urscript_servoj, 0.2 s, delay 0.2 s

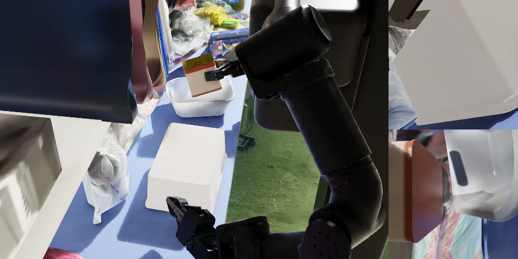R joints 68 -43 0 -107 142 42 -6, 204 -334 165, 94 28 -21, -25 96 16, 72. L joints 38 37 -21 -95 -108 7 46, 216 151 89, 66 -75 -1, 37 33 -87, 0. Camera 44 969 957, 12 -78 -61, -99 -15 0
servoj([1.1829, -0.7562, 0.0056, -1.8700, 2.4721, 0.7346, -0.1034]) # right
rq_move(83) # right
servoj([0.6606, 0.6507, -0.3649, -1.6626, -1.8808, 0.1299, 0.8068]) # left
rq_move(255) # left

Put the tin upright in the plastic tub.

servoj([1.1962, -0.7995, -0.0601, -1.8363, 2.5110, 0.7118, -0.0858]) # right
rq_move(181) # right
servoj([0.6366, 0.6554, -0.3806, -1.6425, -1.9724, 0.1729, 0.8075]) # left
